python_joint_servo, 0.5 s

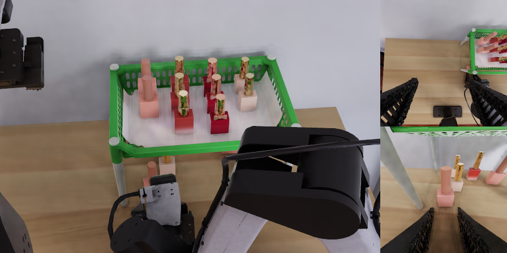R joints 70 117 40 40 58 33, 269 80 25, 95 10 -31, 10 -99 -1, 44. L joints 12 78 99 -83 7 9, 283 273 300, 47 -1 -88, 1 -100 2, 94. Camera -250 64 742, 70 -6 -71, -8 -100 0
right.servo_j([1.221, 2.050, 0.706, 0.702, 1.009, 0.583])
right.gripper.move(0.044)
left.servo_j([0.211, 1.359, 1.725, -1.448, 0.121, 0.164])
left.gripper.move(0.094)

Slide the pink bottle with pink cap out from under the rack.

right.servo_j([1.172, 2.053, 0.738, 0.654, 0.931, 0.554])
right.gripper.move(0.053)
